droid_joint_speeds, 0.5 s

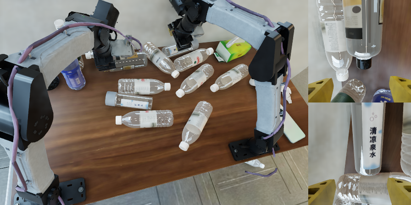R joints 26 129 119 -60 8 102, 479 -160 111, 37 2 -93, -91 -21 -37, 59. L joints -32 114 97 -47 -8 60, 423 134 124, 44 -10 -89, -90 -3 -44, 62. Camera -59 136 671, 42 -21 -88, -24 -96 12

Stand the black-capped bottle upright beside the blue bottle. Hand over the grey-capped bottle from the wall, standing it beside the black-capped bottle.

[0.00, 0.00, 0.00, 0.00, 0.00, 0.00, 0.38, 0.02, 0.04, -0.04, 0.09, 0.01, 0.02, 0.34]
